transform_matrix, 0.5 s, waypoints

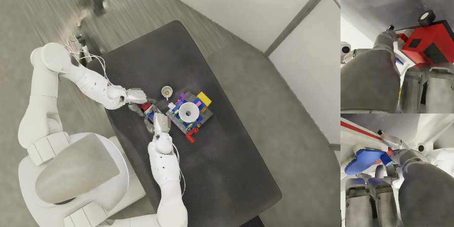R 378 134 112, -25 60 -76, -92 -39 0, 25, tips -47 -81 195, -44 -112 194, -23 -77 97, -4 -81 91, 15 -88 82. L 392 160 73, 13 -57 -81, 97 23 0, 66, tips -52 61 200, -52 141 199, -21 75 100, -1 76 94, 18 83 84. Camera 385 -87 1322, 8 14 -99, 87 -50 0
right matrix: 0.299 -0.920 -0.253 0.378 -0.699 -0.392 0.599 0.134 -0.650 -0.002 -0.760 0.112; gripper: 0.025; thumb: -0.047 -0.081 0.195; index: -0.044 -0.112 0.194; middle: -0.023 -0.077 0.097; ring: -0.004 -0.081 0.091; little: 0.015 -0.088 0.082
left matrix: -0.182 0.974 0.132 0.392 0.790 0.225 -0.570 0.160 -0.585 0.000 -0.811 0.073; gripper: 0.066; thumb: -0.052 0.061 0.200; index: -0.052 0.141 0.199; middle: -0.021 0.075 0.100; ring: -0.001 0.076 0.094; little: 0.018 0.083 0.084

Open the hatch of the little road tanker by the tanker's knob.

right matrix: 0.298 -0.921 -0.253 0.377 -0.704 -0.391 0.593 0.136 -0.645 0.001 -0.764 0.109; gripper: 0.016; thumb: -0.046 -0.084 0.193; index: -0.043 -0.108 0.192
left matrix: -0.183 0.974 0.133 0.392 0.791 0.226 -0.569 0.160 -0.584 0.001 -0.811 0.073; gripper: 0.023
